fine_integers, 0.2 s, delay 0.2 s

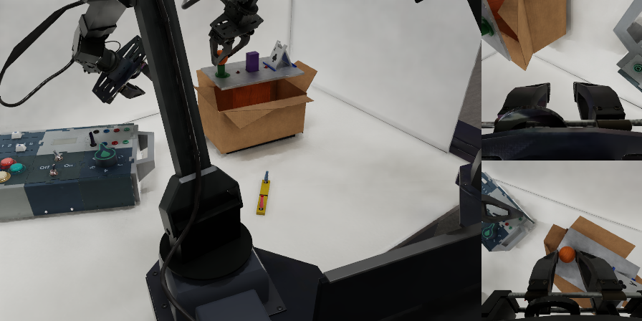R 497 81 232, 41 27 -87, 55 -84 0, 32. L 511 262 188, 52 -56 -65, -4 74 -67, 29. Camera -395 415 586, 76 -33 -56, -39 -92 0
49733,8090,23242,-27868,-8286,-7224,3190,51143,26214,18798,-3116,24567,-9283,2899

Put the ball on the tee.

49882,8131,24281,-27735,-8237,-7505,2166,51167,26222,18775,-3136,24561,-9283,2838
